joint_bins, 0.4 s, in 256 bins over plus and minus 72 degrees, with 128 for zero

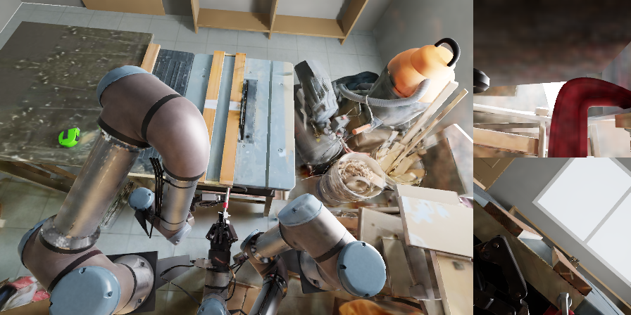R joints 35 -255 129 125 45 321, 176 5 -18, 99 -17 0, -13 -74 66, 10. L joints 47 -31 146 -115 -226 -90, 245 0 -68, 3 -100 -1, 2 -1 100, 27. Camera 74 4 751, 39 -8 -92, -8 -100 5

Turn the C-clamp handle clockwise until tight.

128 128 128 128 128 128 145 128 128 128 128 128 128 0
